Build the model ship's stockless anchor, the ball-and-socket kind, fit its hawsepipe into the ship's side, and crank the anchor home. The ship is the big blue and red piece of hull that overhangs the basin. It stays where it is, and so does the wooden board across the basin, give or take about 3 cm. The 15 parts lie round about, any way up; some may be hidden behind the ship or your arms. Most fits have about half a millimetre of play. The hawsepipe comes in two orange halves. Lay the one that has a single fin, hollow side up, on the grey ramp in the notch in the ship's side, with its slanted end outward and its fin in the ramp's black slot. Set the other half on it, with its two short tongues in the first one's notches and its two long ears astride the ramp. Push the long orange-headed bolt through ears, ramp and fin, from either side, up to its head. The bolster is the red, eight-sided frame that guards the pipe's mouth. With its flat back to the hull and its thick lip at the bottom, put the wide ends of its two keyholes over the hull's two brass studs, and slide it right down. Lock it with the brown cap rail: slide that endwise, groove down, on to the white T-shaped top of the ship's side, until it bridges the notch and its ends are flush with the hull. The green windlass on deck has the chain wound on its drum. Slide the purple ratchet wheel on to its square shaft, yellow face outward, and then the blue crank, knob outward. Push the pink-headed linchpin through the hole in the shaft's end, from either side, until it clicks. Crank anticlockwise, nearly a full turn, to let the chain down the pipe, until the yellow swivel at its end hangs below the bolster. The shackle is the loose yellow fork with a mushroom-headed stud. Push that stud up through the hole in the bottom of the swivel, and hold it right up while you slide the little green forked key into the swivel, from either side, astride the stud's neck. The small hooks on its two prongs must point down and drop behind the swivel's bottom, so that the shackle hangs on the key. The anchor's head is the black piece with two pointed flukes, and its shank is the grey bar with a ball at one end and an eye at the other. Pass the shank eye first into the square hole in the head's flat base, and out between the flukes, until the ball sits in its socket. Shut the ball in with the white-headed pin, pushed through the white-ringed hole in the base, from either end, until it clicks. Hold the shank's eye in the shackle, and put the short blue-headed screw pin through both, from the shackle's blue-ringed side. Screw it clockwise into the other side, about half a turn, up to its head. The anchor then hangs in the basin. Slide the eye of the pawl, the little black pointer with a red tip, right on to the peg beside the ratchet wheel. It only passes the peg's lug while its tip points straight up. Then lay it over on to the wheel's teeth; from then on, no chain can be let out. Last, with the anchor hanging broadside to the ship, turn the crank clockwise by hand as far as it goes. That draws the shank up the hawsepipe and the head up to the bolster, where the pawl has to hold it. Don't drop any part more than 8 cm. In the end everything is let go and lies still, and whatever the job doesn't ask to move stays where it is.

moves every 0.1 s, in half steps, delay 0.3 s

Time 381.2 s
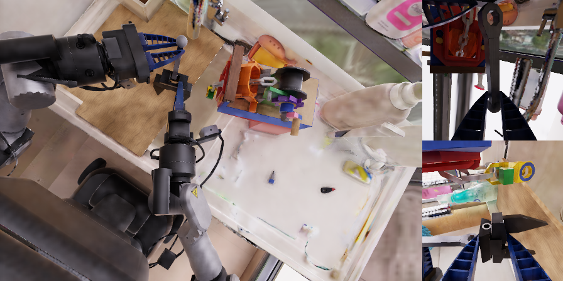C580 R503662304503525597489596476042e526652172 L505627315593519531466518592018e397658268

hold
hold
hold
L499510498
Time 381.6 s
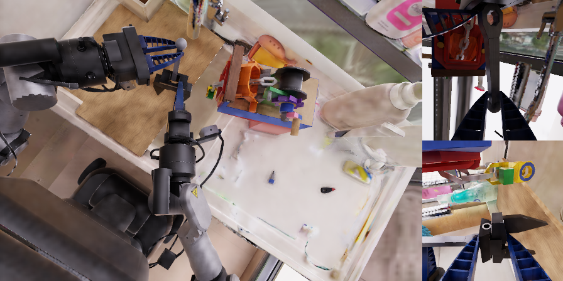C580 R503662304503525597489596476042e526652172 L504629315593519531466518592018e395658268

L498520494499498498490
L498526491
L498526491
L498524494e477498491
L498524494e476496494
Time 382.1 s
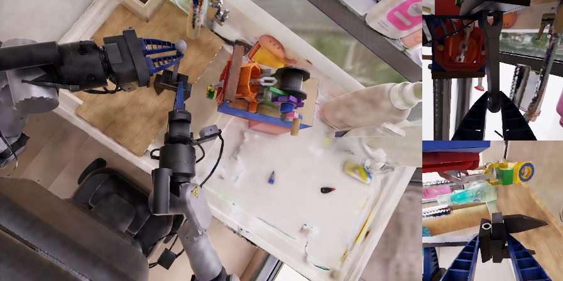C580 R503662304503525597489596476042e526652172 L504631314593518531465518592018e394658266

L496524493
L498524494
L496530493
L495538491
